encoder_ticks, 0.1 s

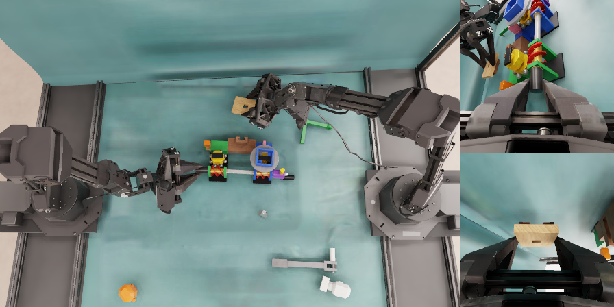R joints -38 22 18 -137 -22 -59, 276 -40 51, 15 58 -80, -97 26 1, 51. L joints 5 14 65 -14 -58 50, 81 99 54, 29 -88 -38, -75 3 -66, 17. Camera -159 -6 1039, 28 2 -96, 1 -100 -1
1611,2294,2256,485,1801,1372,51,2108,2211,2782,1883,1391,2612,17

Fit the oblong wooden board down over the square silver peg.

1610,2281,2257,494,1802,1365,30,2108,2211,2782,1883,1391,2612,0
